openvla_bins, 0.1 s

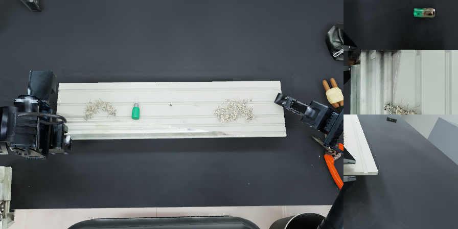R 273 -33 840, -63 -41 66, 64 21 74, 19. L -263 77 803, -3 29 96, 100 -1 4, 22. Camera 863, 3 -29 -96

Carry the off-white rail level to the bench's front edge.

128 139 125 128 128 128 0 128 138 125 128 128 128 0
